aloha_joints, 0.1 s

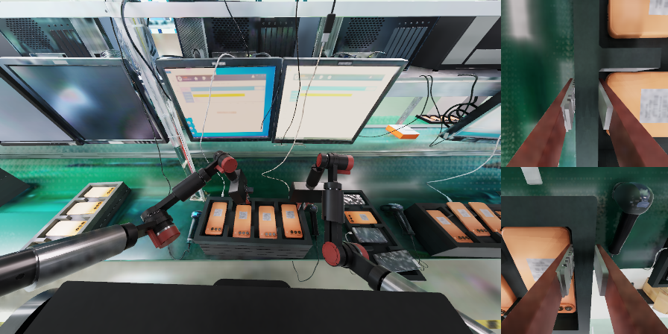R joints 141 -108 -77 -74 -26 122 -8, 480 -234 187, 0 0 -100, -2 -100 0, 19. L joints -133 -107 135 -64 -33 91 39, 521 25 177, -1 -34 -94, -100 2 1, 19. Torso joints 651. Base. Head 0 41. Camera 108 -3 789, 73 2 -68, 3 -100 -1
[-2.319, -1.871, 2.354, -1.123, -0.580, 1.581, 0.683, 0.28, 2.460, -1.892, -1.337, -1.298, -0.454, 2.121, -0.134, 0.27, 0.651, 0.000, 0.000, 0.000, 0.000, 0.720]

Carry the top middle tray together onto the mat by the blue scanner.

[-2.302, -1.845, 2.353, -1.193, -0.583, 1.617, 0.667, 0.00, 2.462, -1.912, -1.348, -1.309, -0.463, 2.135, -0.123, 0.00, 0.651, 0.000, 0.000, -0.001, 0.000, 0.719]
